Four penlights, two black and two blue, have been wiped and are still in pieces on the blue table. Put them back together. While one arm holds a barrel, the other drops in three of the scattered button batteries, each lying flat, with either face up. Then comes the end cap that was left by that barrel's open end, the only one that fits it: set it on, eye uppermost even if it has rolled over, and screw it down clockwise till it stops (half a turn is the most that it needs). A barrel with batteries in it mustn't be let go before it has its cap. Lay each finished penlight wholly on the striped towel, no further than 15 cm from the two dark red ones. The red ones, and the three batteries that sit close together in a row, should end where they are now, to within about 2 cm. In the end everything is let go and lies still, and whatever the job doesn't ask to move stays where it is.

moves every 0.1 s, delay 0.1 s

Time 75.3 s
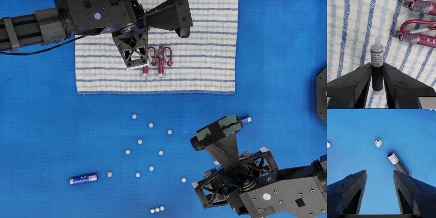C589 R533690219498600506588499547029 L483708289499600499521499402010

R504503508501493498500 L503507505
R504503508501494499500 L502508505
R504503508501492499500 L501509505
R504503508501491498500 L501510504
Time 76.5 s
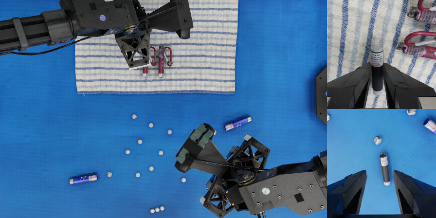C589 R533690219498600503555499583029 L484713290499600499521499402010

R504503507501479498500 L500501502
R504503506501479498500 L502499501
R503502506501480498500
R503502506501480497500
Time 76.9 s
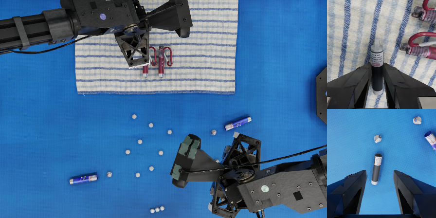C589 R533690220498600502530499595029 L483713290499600499522500402010

R503503506501479497500 L502497501
R502502506501479497500
R500502505500488498500
R499502505500496499500
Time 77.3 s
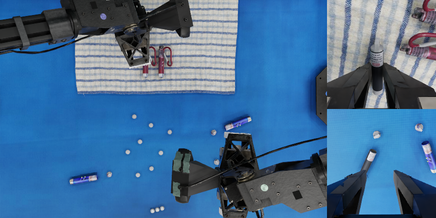C589 R534690220500600502505498600029 L484713290499600499521500402010

R500504505
R500503505
R500504505
R499503505
R500503504
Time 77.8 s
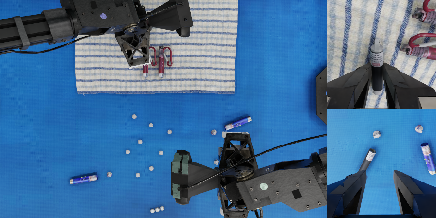C589 R534690220500600501503499600029 L484713291499600499521500402010

R500502503
R501502501
R501502501
hold
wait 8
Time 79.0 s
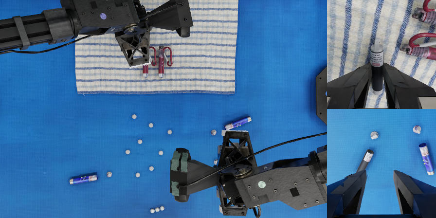C589 R534690221501600502503498600029 L484713291499600499521500402010

hold
L500500501500500500514
L500500500499500500514
L500499500500500500512
hold
L500488499
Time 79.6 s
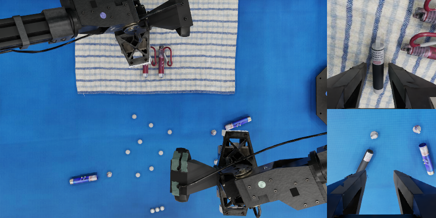C589 R534690221501600502503498600029 L484713291499600499521499402023

L500474498
L496471484500500499509
L492475472500501499509
L490485469500501500505
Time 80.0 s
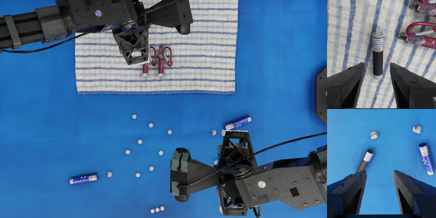C589 R534690221501600502503498600029 L483706290499600499522500403029

L488494462
L484500460
L484503457500502501500
L487503467
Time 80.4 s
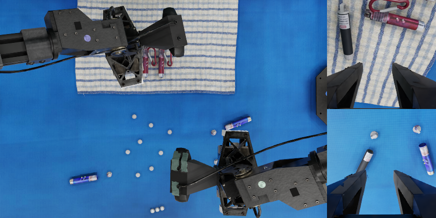C589 R534690221501600502503498600029 L480703278499600499522500402032

L487503468
L486503465
L483505459
L487504466
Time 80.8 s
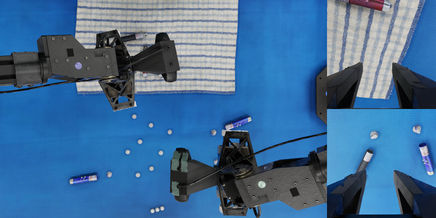C589 R534690221501600502503498600029 L476704267499600500521500402032

L486504467
L484504466500501501500
L482505460
L485505467
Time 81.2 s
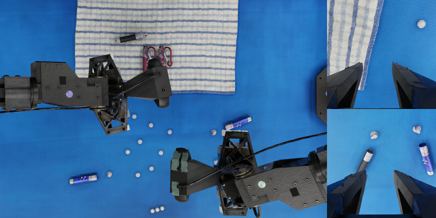C589 R534690221501600502503498600029 L473704255500600499521500402032

L485505468500503501500
L484506466
L482505460
L485505466
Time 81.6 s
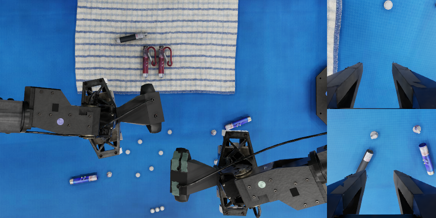C589 R534690221501600502503498600029 L470704244500600499520499402032

L484505468
L483506468
L481506461
L484506469
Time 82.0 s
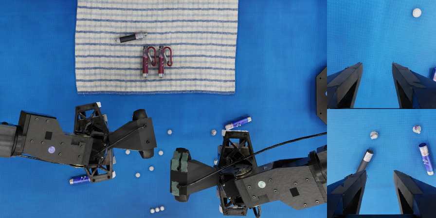C589 R534690221501600502503498600029 L466705232500600499520499402032

L484506469501502501500
L484506468
L481506464
L484506470501503501500
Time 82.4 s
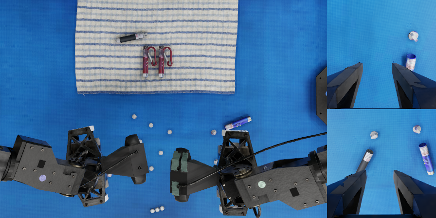C589 R534690221501600502503498600029 L463705220501600499519499402032

L488513480
L492518486
L492522490
L491522492501501503500
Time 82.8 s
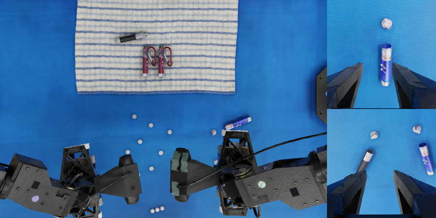C589 R534690221501600502503498600029 L461706213502600499518498402032

L490520494502501503500
L491519497502500503500
L492519499502501503500
L493519501502501503500
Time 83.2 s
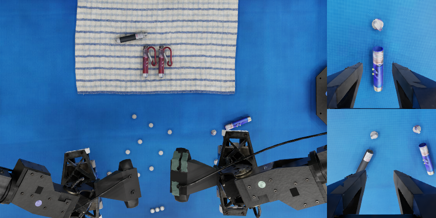C589 R534690221501600502503498600029 L460710210502600498517498402032

L492519501502501503500
L492518502502500503500
L492514502502501503500
L492512502502501503500
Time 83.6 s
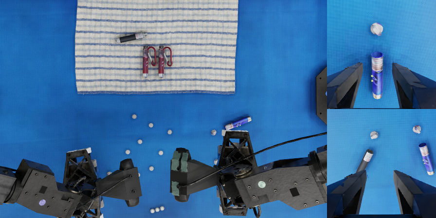C589 R534690221501600502503498600029 L460713210502600498517498402032

L492510502502501503500
L492510501
L492510502502501503500
L492510502501500503500
L494507501
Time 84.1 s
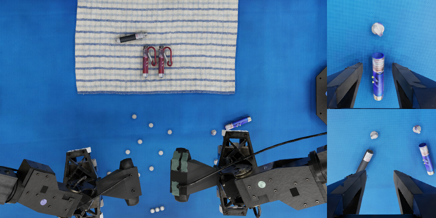C589 R534690221501600502503498600029 L460714211501600499518499402032

L496504499
L497503500
L497503500
L495498499
L495493498
L495496498
L497499498
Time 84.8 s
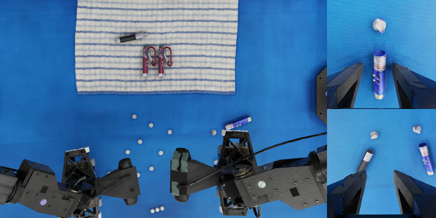C589 R534690221501600502503498600029 L458715211499600500517500401032

L500498499
hold
hold
hold
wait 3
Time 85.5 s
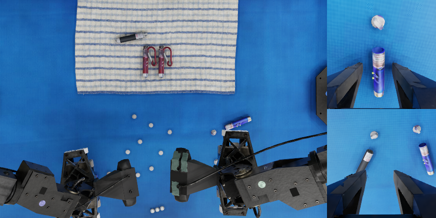C589 R534690221501600502503498600029 L458715210499600500517500401032

hold
hold
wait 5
L500500500501500500469
L501500499500501499469
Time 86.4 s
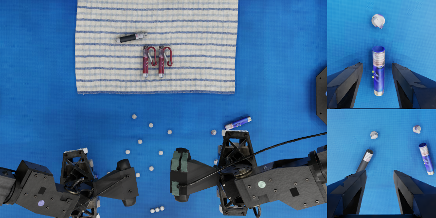C589 R534690221501600502503498600029 L458714210499600500517500401025

L501500499500500499482
L501500500500500500490
L500500501500500500490
L500501501500500500490
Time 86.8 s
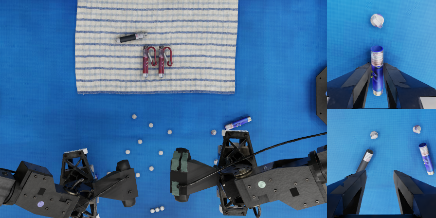C589 R534690221501600502503498600029 L458714210499600500517500401012

L502488502501500492490
L503476502502500484490
L504473504501500482490
L504478506500501483490
L506485510495502484490
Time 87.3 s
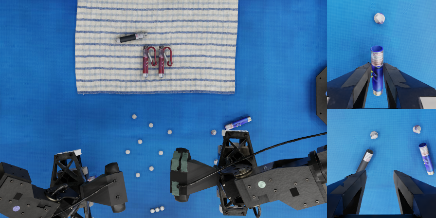C589 R534690221501600502503498600029 L459707211516599501518498402011

L507490511491504483490
L509492514488504482490
L511493517488503482490
L511495519490502482490
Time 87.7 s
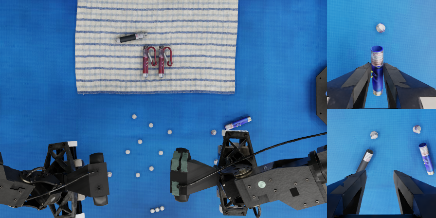C589 R534690221501600502503498600029 L461702214536593490511485402011

L512496520490502481490
L512496520492501480490
L513496522493500479490
L512496522495500479490
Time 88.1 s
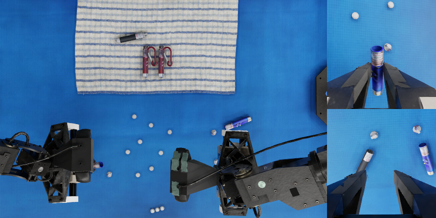C589 R534690221501600502503498600029 L465699220557580479503472404011

L513495523496500479490
L513497524498500479490
L514498525499499478490
R488506507500495500500 L511502523501498481490
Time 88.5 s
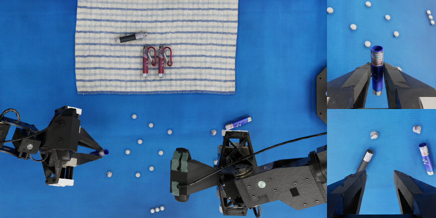C589 R534690221501600502503498600029 L469696227576560475493469405011

R476511513500491500500 L509504521502497485490
R465514519500490501500 L508506520502497487490
R472508514500495501500 L505507515502497492490
R472509514499495501500 L504508515503497493490
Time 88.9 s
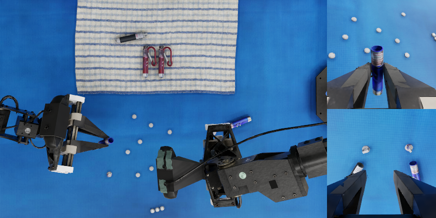C589 R528695225502600502492498600029 L473694233587544477489472404011

R469510514499491501500 L505508515504497491490
R463513518499490501500 L507508519504496489490
R473507514499495501500 L504508515503497493490
R473509514500494501500 L504508516504497493490
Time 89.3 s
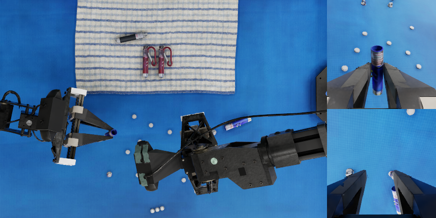C589 R518699230502600502481498598029 L475694237592533481488478403011

R469510514500492501500 L504509517505496492490
R467512516499491502500 L505508518505496491490
R473508514499494502500 L503508515504496493490
R481510509499497502500 L504507516505496493490
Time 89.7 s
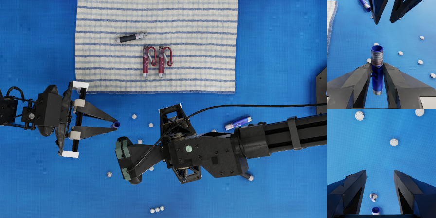C589 R509704234503600502471499596029 L477695242596523485489484402011

R487511504 L504507515506496492490
R490512503499499501500 L505506515505496492490
R491510503 L505504514504496492490
R492505503499500502500 L504505511503496495490
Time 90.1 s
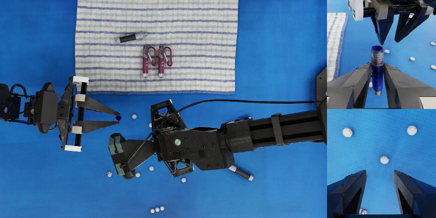C589 R506710235503600502468499595029 L479695245598515489490490401011

R493503502 L503505510504496495490
R495502501 L503505511504496495490
R496502501 L504505512504496494490
R497503500 L504505513504496494490
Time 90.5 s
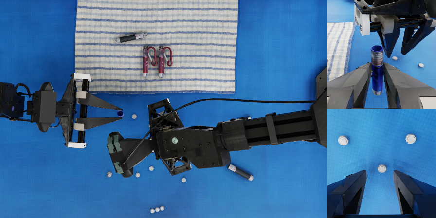C589 R505712236502600502468499595029 L480695247599508492492495400011

R498505501 L504505513505496493490
R498503502 L502505510504497496490
R498500502 L500505508502498498490
R500500502 L499505505
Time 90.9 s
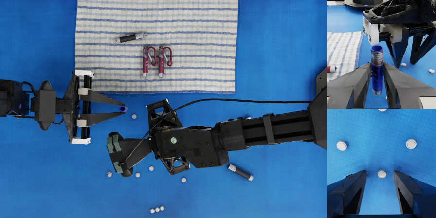C589 R504714236501600502468499595029 L481695250600501495495499400011

L499506504
R499499501 L499506504
L499505503
R499499502 L499504504
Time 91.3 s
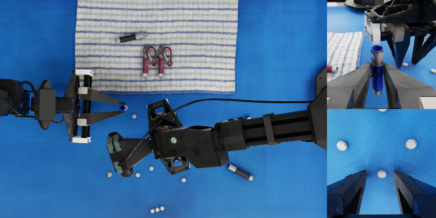C589 R504714236501600502468499595029 L481695251600500495495500400011

L500503502
hold
hold
hold
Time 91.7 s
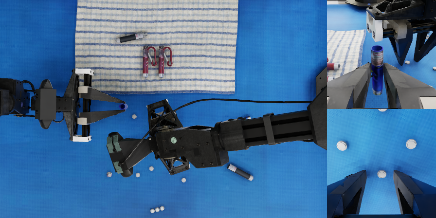C589 R504714236501600502468499595029 L481696251600501496496500400011

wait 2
R500500502500500500478
R499500502500500500478
R500500502500500500487
hold
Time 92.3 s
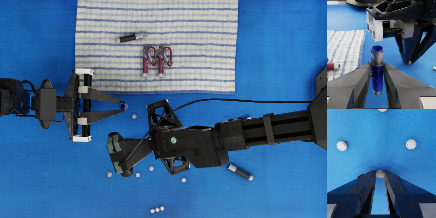C589 R504714236501600502468499595008 L481696251600501496496500400011

hold
hold
R495479503500502500500
R491459507500505500500
R480444513500511501500
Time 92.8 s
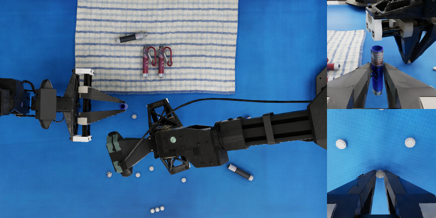C589 R505712236503600502468499595007 L481696251600501496496500400011

R469437517500516503500
R463436520500518504500
R462439521500518504500
R466456519500515502500
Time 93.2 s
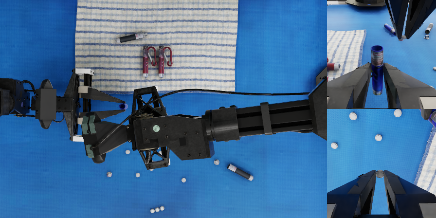C589 R495694242503600502486499599007 L481696251600501496496500400011

R472471517500512501500
R476481513500508501500
R482484508500506502500
R485490507500503502500
